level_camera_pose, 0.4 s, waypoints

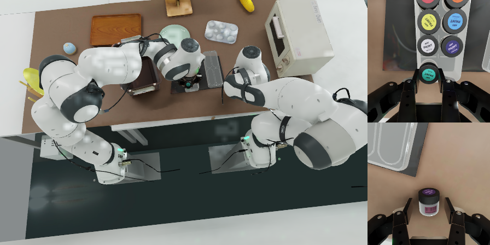R 260 1063 496, 0 100 0, 91 0 42, 57. L 11 1033 510, -1 100 1, 99 0 15, 34. Camera 1086, -1 96 28, 100 1 0
R565766374500600500591500542057 L503758377499600501599500515034

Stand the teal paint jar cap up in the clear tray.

R565766373500600500591500542053 L503758377500600500599500515005
